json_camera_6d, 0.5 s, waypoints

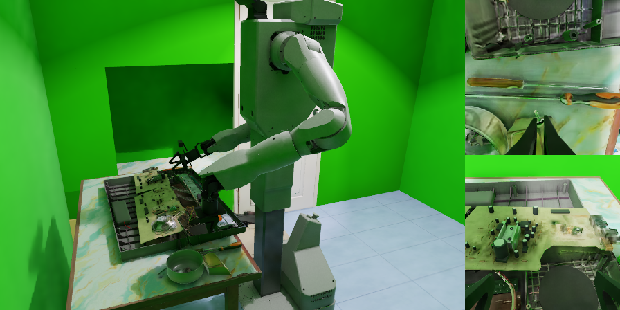R -315 56 1816, -88 45 -14, -32 -34 89, 89. L -84 277 1274, -3 90 44, 94 -12 32, 6. Base. Camera 791, 0 -94 -34
{"right": {"position": [-0.315, 0.056, 1.816], "rotation": [-0.356, -0.824, -0.441, -0.317, -0.337, 0.886], "gripper": 0.089}, "left": {"position": [-0.084, 0.277, 1.274], "rotation": [-0.340, -0.421, 0.841, 0.940, -0.123, 0.318], "gripper": 0.006}, "base": [0.000, 0.000, 0.000]}

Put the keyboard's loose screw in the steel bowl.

{"right": {"position": [-0.315, 0.056, 1.816], "rotation": [-0.356, -0.824, -0.441, -0.317, -0.337, 0.886], "gripper": 0.089}, "left": {"position": [-0.151, 0.295, 1.177], "rotation": [-0.314, -0.376, 0.872, 0.948, -0.087, 0.305], "gripper": 0.002}, "base": [0.000, 0.000, 0.000]}
